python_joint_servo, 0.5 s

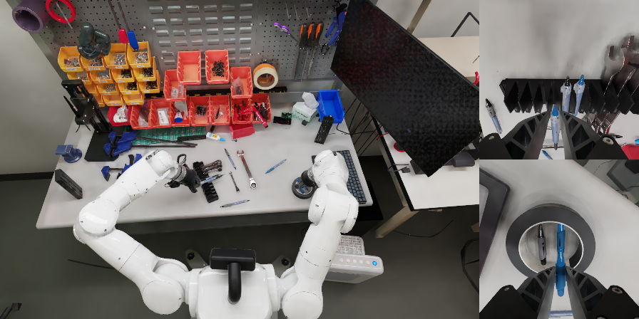R joints 51 -78 -102 -85 -56 -18 -42, 512 -281 56, 21 16 -97, -61 79 0, 11. L joints -47 -39 61 -94 102 -26 42, 479 192 68, 22 -42 -88, 89 46 0, 10. Camera -103 -26 1216, 53 3 -85, 6 -100 0
right.servo_j([0.891, -1.361, -1.782, -1.481, -0.979, -0.314, -0.737])
right.gripper.move(0.011)
left.servo_j([-0.824, -0.683, 1.065, -1.645, 1.780, -0.459, 0.737])
left.gripper.move(0.010)

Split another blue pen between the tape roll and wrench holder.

right.servo_j([0.869, -1.341, -1.795, -1.472, -0.990, -0.291, -0.731])
right.gripper.move(0.000)
left.servo_j([-0.831, -0.650, 1.091, -1.654, 1.810, -0.438, 0.745])
left.gripper.move(0.000)
